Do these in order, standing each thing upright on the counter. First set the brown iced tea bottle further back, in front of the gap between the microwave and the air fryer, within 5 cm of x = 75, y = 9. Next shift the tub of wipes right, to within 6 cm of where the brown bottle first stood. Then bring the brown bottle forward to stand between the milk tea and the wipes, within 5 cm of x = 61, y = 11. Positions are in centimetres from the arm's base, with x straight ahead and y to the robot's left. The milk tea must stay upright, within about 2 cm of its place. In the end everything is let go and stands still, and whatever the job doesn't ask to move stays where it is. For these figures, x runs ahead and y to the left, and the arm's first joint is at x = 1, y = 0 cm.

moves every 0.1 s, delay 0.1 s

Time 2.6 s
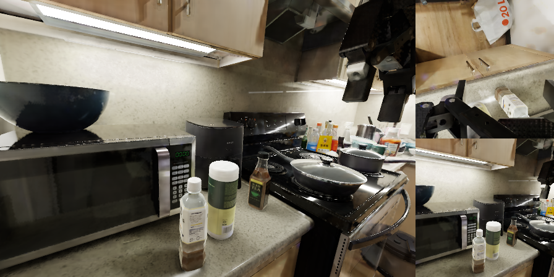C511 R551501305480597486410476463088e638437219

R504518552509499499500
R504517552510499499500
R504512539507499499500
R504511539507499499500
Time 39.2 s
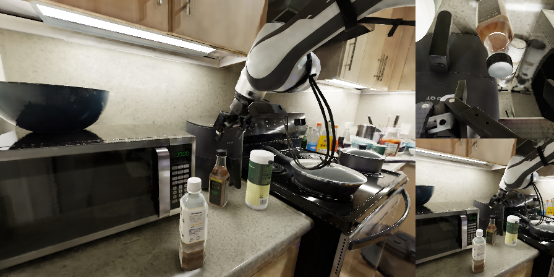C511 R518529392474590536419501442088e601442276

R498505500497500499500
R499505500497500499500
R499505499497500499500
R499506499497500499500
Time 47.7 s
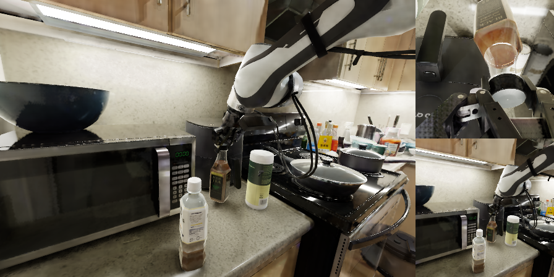C511 R514539396476591534419501441041e597448283

R517498455
R520496450501498501490
R522496448502498502490
R522497450502498502490
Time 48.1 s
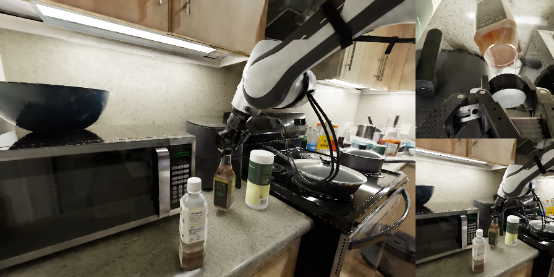C511 R518540384476592532421501439041e601442276

R521497451502498502490
R520497454501498502490
R517497459501499503490
R513496469502499503490
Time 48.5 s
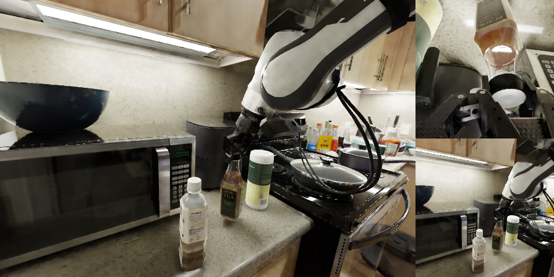C511 R522540373476592532422501438041e605438269

R511501476502499503490
R509504482502499503490
R507507485502499503490
R505507487502499503490
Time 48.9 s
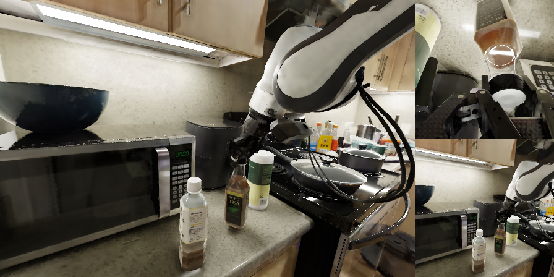C511 R525541367476592531422501437041e607436264

R503504490502500503490
R502503492502500503490
R501503494502500503490
R501504495502500503490
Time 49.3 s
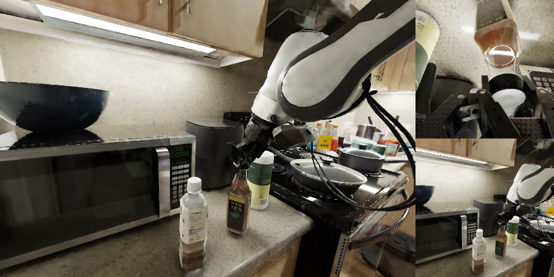C511 R526544365476592531423501437041e608436264

R500505496502500503490
R500503497502500503490
R499501498502500503490
R499501498
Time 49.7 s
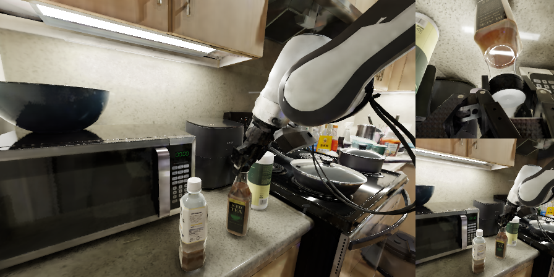C511 R526545365475592532423501437041e608436264

R499501498
R499501498
R499501497
R500501497
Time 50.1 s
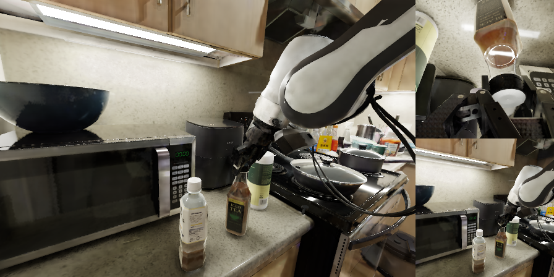C511 R526545365474591533423501437041e608436264

R501501497
R501501497
R500501498
R500501498
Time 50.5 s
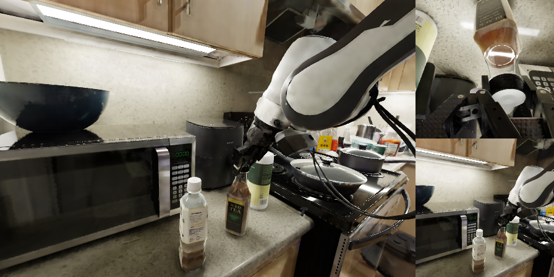C511 R526545365473590533423500437041e608436263

hold
hold
R500501499499500499540
R500501499499500499540
R501501499499500499540
